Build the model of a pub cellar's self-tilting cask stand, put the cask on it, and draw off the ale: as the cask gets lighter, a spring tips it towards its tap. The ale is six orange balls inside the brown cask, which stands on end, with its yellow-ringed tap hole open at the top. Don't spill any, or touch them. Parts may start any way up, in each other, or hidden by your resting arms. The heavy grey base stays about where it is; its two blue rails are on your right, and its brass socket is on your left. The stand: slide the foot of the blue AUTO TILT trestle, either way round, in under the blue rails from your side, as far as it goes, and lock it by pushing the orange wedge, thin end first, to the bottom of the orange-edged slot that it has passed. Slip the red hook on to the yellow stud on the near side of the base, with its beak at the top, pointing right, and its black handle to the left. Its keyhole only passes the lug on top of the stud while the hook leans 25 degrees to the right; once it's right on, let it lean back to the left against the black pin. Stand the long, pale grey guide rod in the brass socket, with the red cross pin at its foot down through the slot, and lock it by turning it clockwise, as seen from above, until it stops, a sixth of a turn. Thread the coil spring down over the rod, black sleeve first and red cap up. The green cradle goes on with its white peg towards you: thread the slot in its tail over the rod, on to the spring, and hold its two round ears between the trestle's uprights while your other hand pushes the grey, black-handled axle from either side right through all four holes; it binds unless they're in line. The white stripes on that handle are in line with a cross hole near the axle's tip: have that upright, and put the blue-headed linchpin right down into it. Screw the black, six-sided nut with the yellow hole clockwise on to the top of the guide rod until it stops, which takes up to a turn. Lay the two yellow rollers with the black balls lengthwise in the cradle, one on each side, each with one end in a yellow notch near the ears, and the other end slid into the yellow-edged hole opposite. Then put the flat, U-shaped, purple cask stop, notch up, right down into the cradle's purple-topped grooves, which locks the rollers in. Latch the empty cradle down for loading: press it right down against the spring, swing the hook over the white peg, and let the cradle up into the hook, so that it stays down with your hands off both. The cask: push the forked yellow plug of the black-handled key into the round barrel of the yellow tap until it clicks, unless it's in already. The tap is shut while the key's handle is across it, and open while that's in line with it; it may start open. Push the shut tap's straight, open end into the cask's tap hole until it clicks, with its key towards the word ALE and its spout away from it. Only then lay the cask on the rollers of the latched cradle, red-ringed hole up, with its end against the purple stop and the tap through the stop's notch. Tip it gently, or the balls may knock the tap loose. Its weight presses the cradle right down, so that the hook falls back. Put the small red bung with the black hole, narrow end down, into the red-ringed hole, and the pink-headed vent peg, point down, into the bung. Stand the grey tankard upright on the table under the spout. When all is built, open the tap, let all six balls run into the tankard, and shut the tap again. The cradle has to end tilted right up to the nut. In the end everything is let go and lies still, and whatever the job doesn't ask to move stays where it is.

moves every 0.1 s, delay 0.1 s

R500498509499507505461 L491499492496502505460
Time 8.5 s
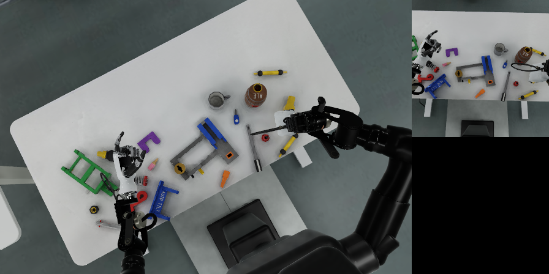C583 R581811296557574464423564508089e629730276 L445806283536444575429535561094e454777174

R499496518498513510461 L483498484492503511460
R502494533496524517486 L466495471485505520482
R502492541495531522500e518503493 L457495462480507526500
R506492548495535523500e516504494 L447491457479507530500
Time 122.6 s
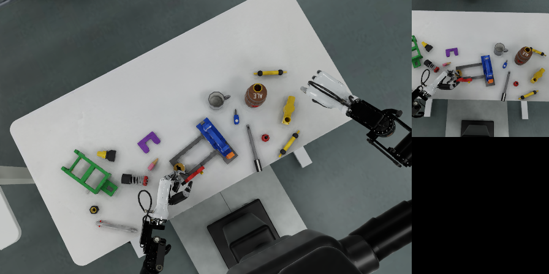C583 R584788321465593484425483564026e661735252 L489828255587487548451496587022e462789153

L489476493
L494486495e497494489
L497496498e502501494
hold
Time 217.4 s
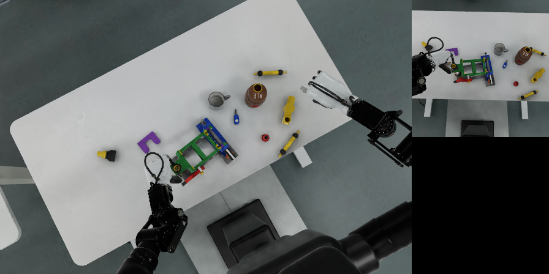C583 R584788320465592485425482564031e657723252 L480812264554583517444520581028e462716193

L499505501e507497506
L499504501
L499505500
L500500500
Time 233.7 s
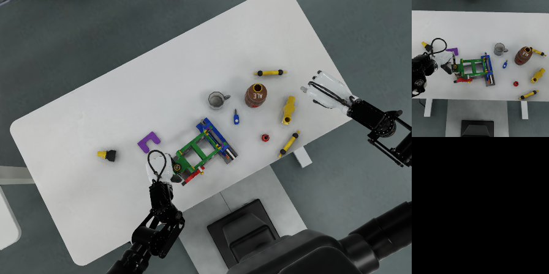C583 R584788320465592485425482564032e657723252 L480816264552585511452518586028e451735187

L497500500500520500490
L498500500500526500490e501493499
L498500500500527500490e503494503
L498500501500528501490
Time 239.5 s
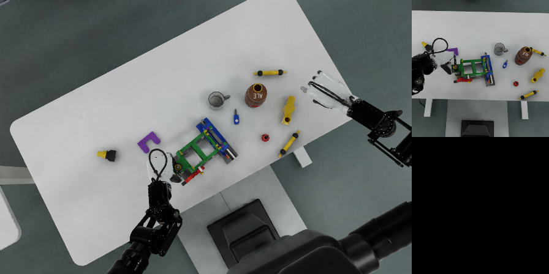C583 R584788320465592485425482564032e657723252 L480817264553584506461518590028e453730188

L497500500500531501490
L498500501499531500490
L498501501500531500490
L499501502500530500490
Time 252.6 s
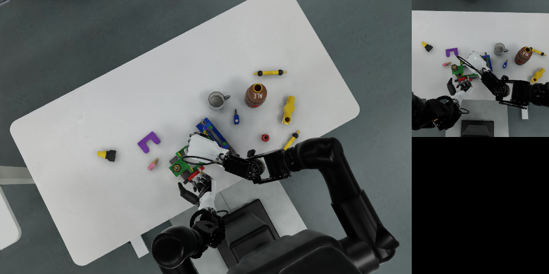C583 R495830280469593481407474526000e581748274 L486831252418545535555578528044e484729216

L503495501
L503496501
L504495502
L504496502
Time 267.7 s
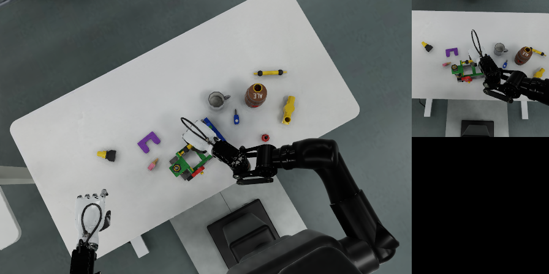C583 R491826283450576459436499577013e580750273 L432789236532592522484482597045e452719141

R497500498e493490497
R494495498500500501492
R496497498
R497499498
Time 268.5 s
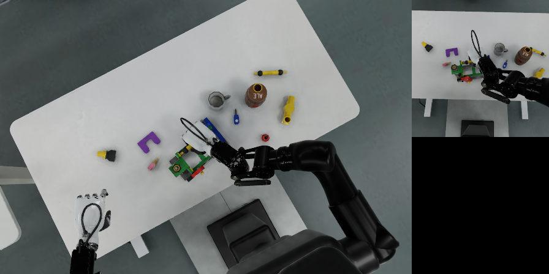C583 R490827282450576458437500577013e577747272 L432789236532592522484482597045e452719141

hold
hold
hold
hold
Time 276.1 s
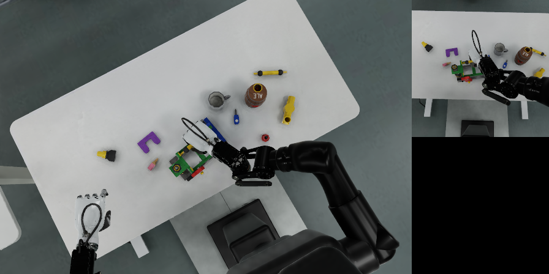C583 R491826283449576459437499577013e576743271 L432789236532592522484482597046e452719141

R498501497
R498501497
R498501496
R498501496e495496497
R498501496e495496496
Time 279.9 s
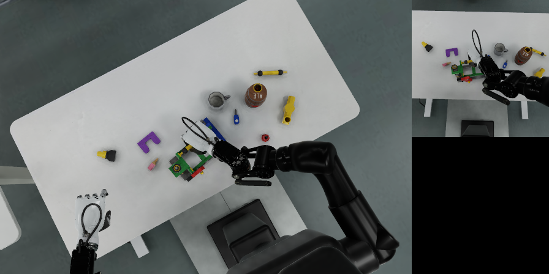C583 R490826282447573457437500577013e576743271 L432789236532592522484482597046e452719141

R498500497
R499500498
R499500498
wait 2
R499500499499500501492
R499500499498500502492
R499500498497500503492
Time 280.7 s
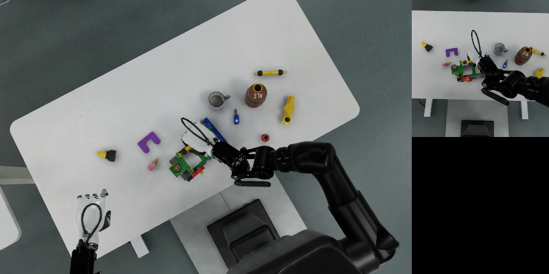C583 R489826281446572456437500577013e576743271 L432789236532592522484482597046e452719141

R500501498497500503492
R499501498497499503492
R499500498498499503492
R499500499498500503492
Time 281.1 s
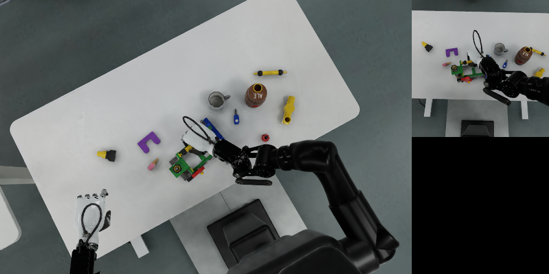C583 R489826281444569454437500577013e577744272 L432789236532592522484482597046e452719141

R499501498498500503492
R499501498
hold
hold
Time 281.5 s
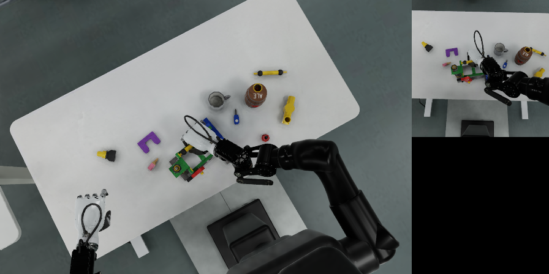C583 R489826281442567453437500578013e578745272 L432789236532592522484482597046e452719141

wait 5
R499500498499500500517
R499500498499500500517
R500500498499499501510
R502501501
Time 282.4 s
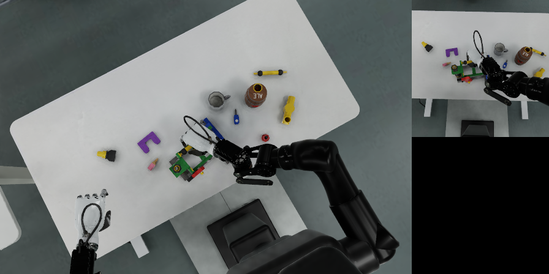C583 R488826280442566452436500577018e578745272 L432789236532592522484482597046e452719141

R502501503
hold
R501489502
R501477502
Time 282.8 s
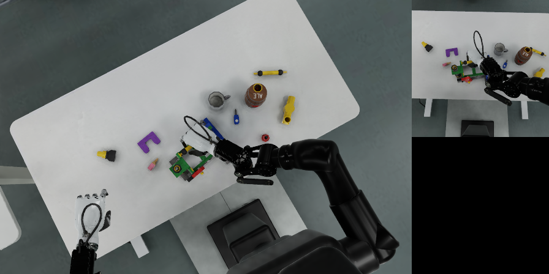C583 R489826280442566452436500577019e578745272 L432789236532592522484482597046e452719141

R500470503
R500470504
R500481503
R499492502
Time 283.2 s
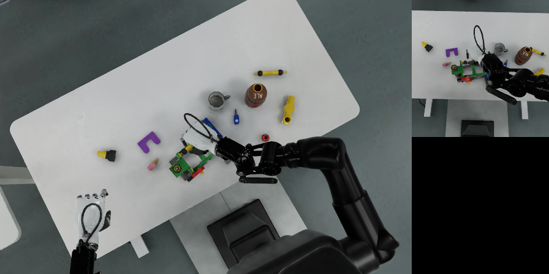C583 R489816281442566452436500577019e581739273 L432789236532592522484482597046e452719141

R500498501
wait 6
R505501513500502500510
R510502526500503500510
R518504548501505501506
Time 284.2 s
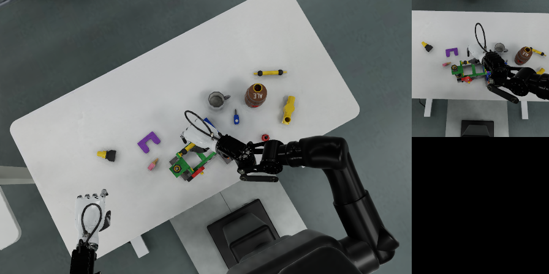C583 R490815284442566452437500577024e582738274 L432789236532592522484482597046e452719141

R524505562501507502500
R530508570501510502500
R533511570501510502500
R536513567501511501500
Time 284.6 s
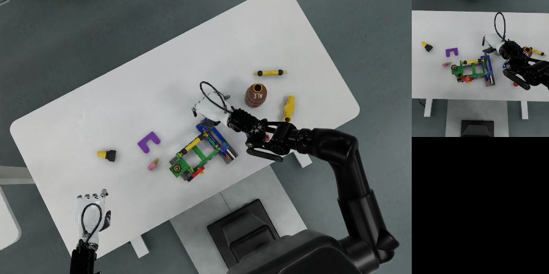C583 R499817308435564459444497583026e589742277 L432789236532592522484482597046e452719141

R539515565502512501500
R542517560503511500500
R546519558503512499500
R550520554503512499500
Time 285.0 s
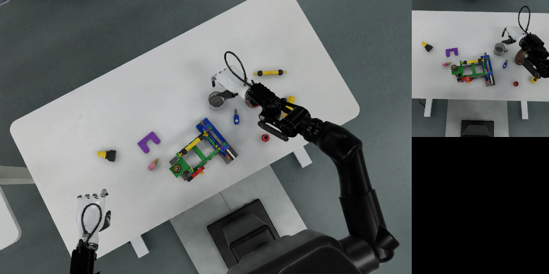C583 R514822334429564472458493590026e594749279 L432789236532592522484482597046e452719141

R554522549503512499500
R559523542503513497500
R563524538504513496500
R566522529505512496500
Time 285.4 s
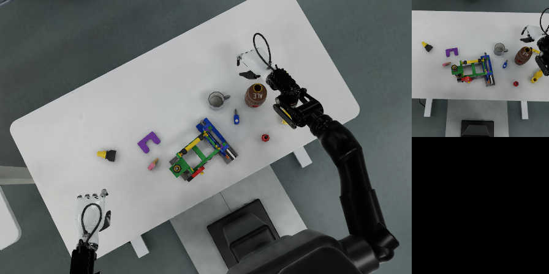C583 R536829354427567488474489596026e599757279 L432789236532592522484482597046e452719141

R570523521505512494500
R567521503504511493500
R561518488504510493500
R542511482503507496500
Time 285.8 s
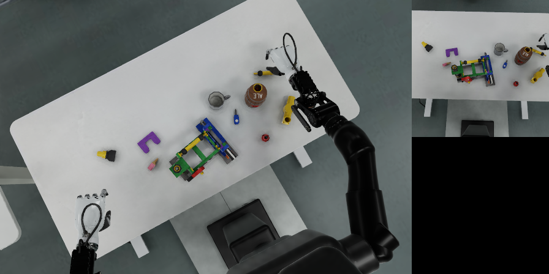C583 R561837360432573505488482598026e608759279 L432789236532592522484482597046e452719141

R525504483502505498500e524492500
R510501490e514497499
R507502497
R503501500
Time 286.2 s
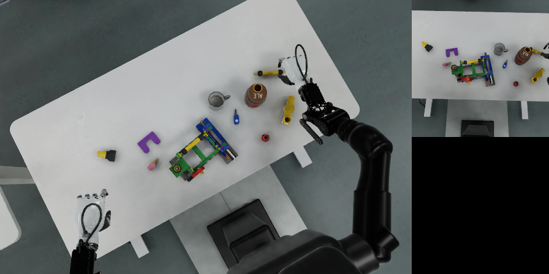C583 R570839355434575511493480598026e617756279 L432789236532592522484482597046e452719141

hold
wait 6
R499509501
R497518503
R494523501
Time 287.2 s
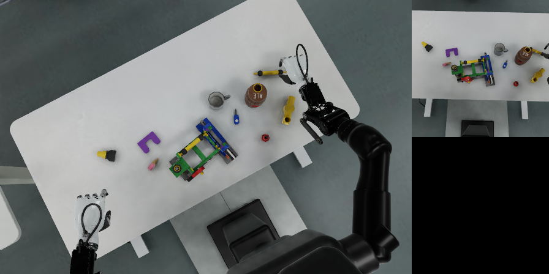C583 R571842356435575512494480598026e615759279 L432789236532592522484482597046e452719141

R492522500
R493519500
R494516500
R496510499500499500471
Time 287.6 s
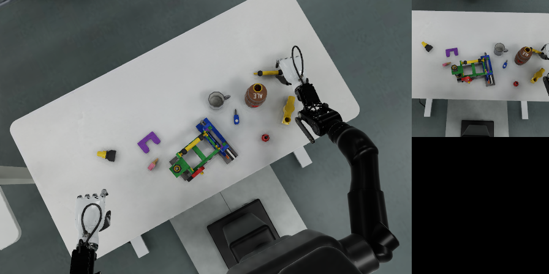C583 R569848357435575511494480598026e611765277 L432789236532592522484482597046e452719141

R497504498500499500471
R498501499500499500492
R498500499500499500492
R498500499500500500492
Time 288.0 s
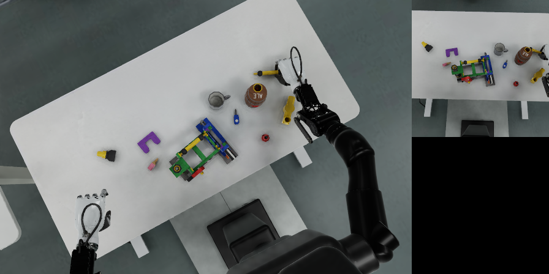C583 R569850357435575511493480598013e610767277 L432789236532592522484482597046e452719141

hold
hold
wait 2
R499486500
R499472500
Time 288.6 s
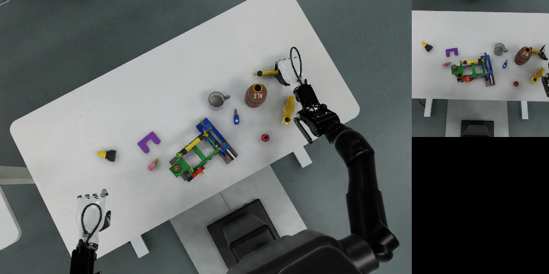C583 R568849356435575510493481598013e611766277 L432789236532592522484482597046e452719141

R502464505
R503465507
R502479505
R502490505
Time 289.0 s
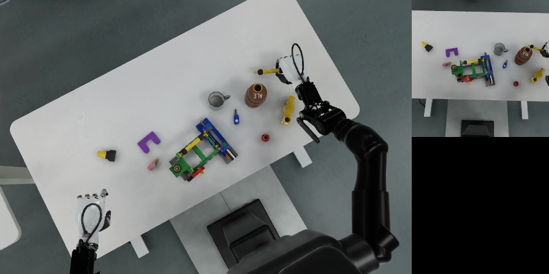C583 R568839355435575510493481598013e615757279 L432789236532592522484482597046e452719141

R502497502
R502498502
R502498502
R502498503
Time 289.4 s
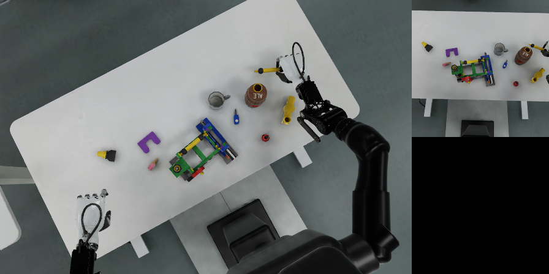C583 R568838356435575510493481598013e615756280 L432789236532592522484482597046e452719141

R501498502
hold
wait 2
R499488506499498499492
R497476512499495499492
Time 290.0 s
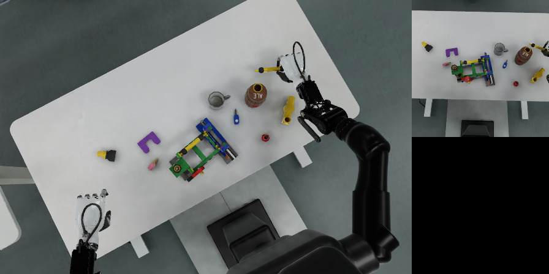C583 R568837356435575509492481598013e615754280 L432789236532592522484482597046e452719141

R483460502499490499492
R471453486497486498492
R459457469496485499492
R457465459497486499492
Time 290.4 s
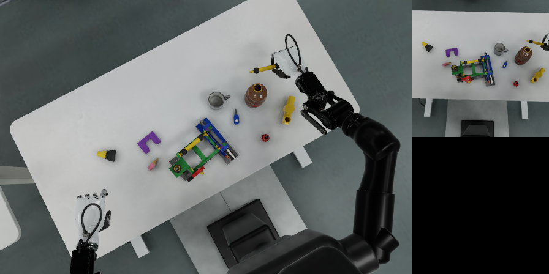C583 R560823353437577496476486596013e617744280 L432789236532592522484482597046e452719141

R456476450497486498492
R457480448497487498492
R458487444497487498492
R457490443498488499492
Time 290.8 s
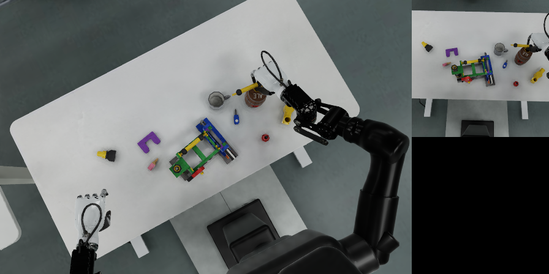C583 R541814329442579479456492590013e615733279 L432789236532592522484482597046e452719141

R457495441497489499492
R458498439497489498492
R460502438497490498492
R461505436498490499492
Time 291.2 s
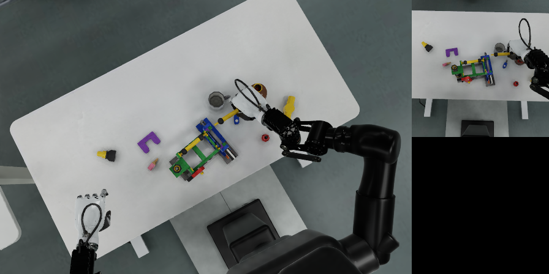C583 R527813308447579470446496584013e608730279 L432789236532592522484482597046e452719141

R465511437498492499492
R467516438498493498492e454499491
R475521451498494498492e456499489
R479519463500494500492
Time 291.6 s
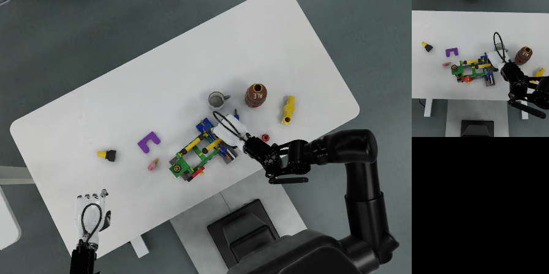C583 R514817285451579463439499579013e594731277 L432789236532592522484482597046e452719141

R489521481
R496524491
R499515496e487502495
R500506496e490495495
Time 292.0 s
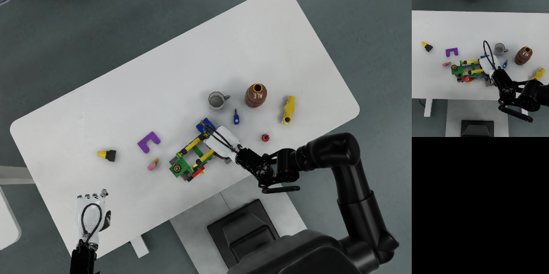C583 R510825279452579462436498577013e586734275 L432789236532592522484482597046e452719141

R499500497
R500501497
R500501498
R500501498
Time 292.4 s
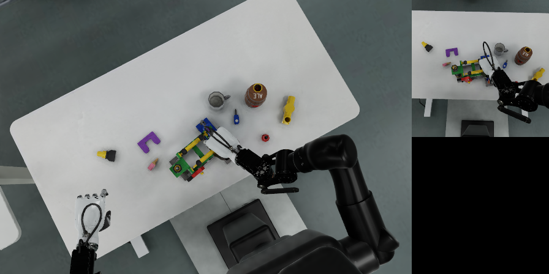C583 R510825278452579461436499577013e584733274 L432789236532592522484482597046e452719141

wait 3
R500501500499500500492
R499501500498500501492
R499500501498500502492
R500501501498500502492e499497499
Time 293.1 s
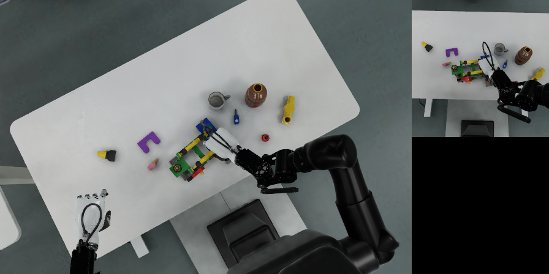C583 R510826278452578460435499576013e583733274 L432789236532592522484482597046e452719141

R499501500e496496497
R500500500
R500500500
hold
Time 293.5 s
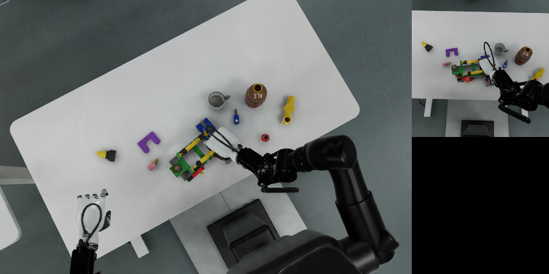C583 R510826278451577459435500576013e583733273 L432789236532592522484482597046e452719141

hold
R499500499
R498500499
R498500499
R498500498
R497500498
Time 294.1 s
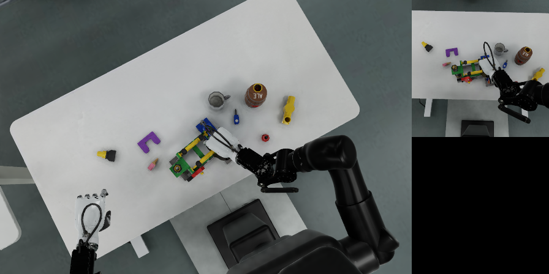C583 R510826278451577459435500576013e583733273 L432789236532592522484482597046e452719141

R498499498e494496496
R498499499e494496496
R495498498
R497499498
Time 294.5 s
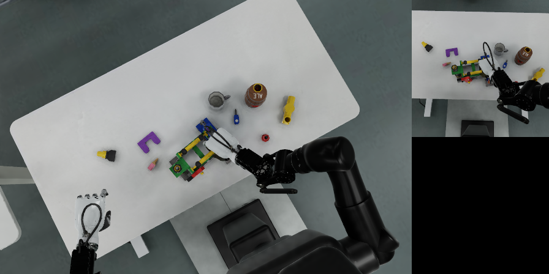C583 R509826277451577459435500576013e581732272 L432789236532592522484482597046e452719141

R497499498
R497499498499500501492
R497500498
R497500499
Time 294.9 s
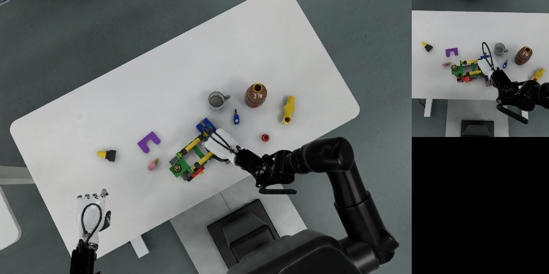C583 R508826277451577458435500576013e581732272 L432789236532592522484482597046e452719141

R497499498
R497499498
R498499498
R498499499
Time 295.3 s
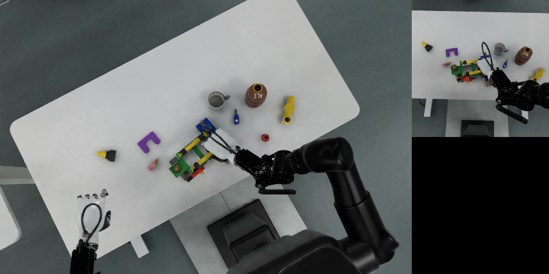C583 R508826277451576458435500576013e581732272 L432789236532592522484482597046e452719141

hold
hold
hold
R500500500
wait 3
R499501500499500501492
R499502500498500502492
R499502500498500503492
R499502500498500503492
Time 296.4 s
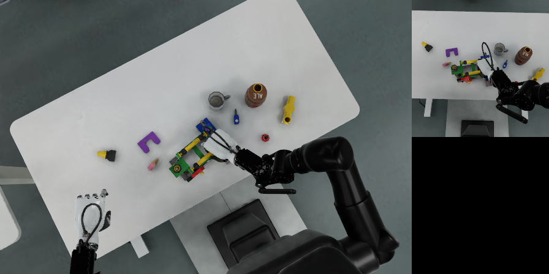C583 R508826276449575457435500576013e581733273 L432789236532592522484482597046e452719141

R499502500498500502492
R498502500498500502492
R498502500498500502492
R499502500498500503492
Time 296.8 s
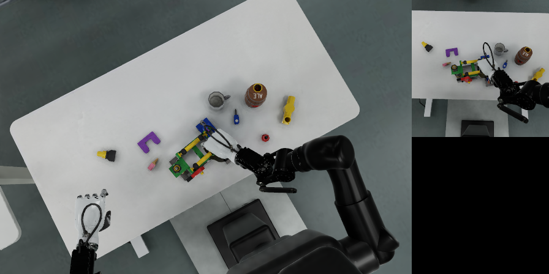C583 R507827276447572455435500576013e583735274 L432789236532592522484482597046e452719141

hold
hold
hold
hold
